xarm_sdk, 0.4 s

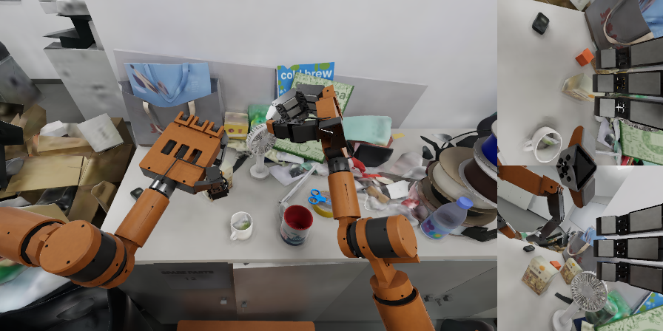R 546 -55 325, 2 94 -34, -86 19 47, 36, tips -133 -56 129, -136 -96 128, -112 -123 126, -91 -150 113. L 485 87 194, 6 0 -100, 89 45 5, 32, tips -134 63 125, -128 101 124, -103 126 124, -80 151 112. Base. Head 0 46. Camera 85 1 656, 69 0 -72, 1 -100 1
right.set_servo_cartesian([545.6, -54.9, 324.7, 125.8, 54.5, -151.0])
right.set_gripper_position(266)
right.move_thumb(-133.4, -55.6, 128.6)
right.move_index(-135.6, -96.2, 127.8)
right.move_middle(-111.6, -122.6, 125.8)
right.move_ring(-91.2, -149.6, 113.5)
left.set_servo_cartesian([484.6, 86.6, 194.5, 176.9, 1.7, 116.8])
left.set_gripper_position(226)
left.move_thumb(-134.1, 63.3, 125.2)
left.move_index(-128.2, 100.8, 124.2)
left.move_middle(-103.4, 126.2, 123.5)
left.move_ring(-80.0, 151.1, 112.4)
base.move(0.0, 0.0, 0.0)
head.move(0.0, 46.0)

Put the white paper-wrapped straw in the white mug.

right.set_servo_cartesian([565.1, -49.3, 317.8, 157.2, 51.6, -121.5])
right.set_gripper_position(261)
right.move_thumb(-133.5, -55.7, 128.6)
right.move_index(-135.3, -95.8, 127.6)
right.move_middle(-110.9, -122.0, 125.6)
right.move_ring(-90.6, -149.0, 113.3)
left.set_servo_cartesian([484.6, 86.3, 194.7, 176.9, 1.7, 116.8])
left.set_gripper_position(220)
left.move_thumb(-134.3, 64.0, 124.5)
left.move_index(-128.1, 100.7, 124.2)
left.move_ring(-79.4, 150.4, 112.3)
head.move(0.0, 45.9)
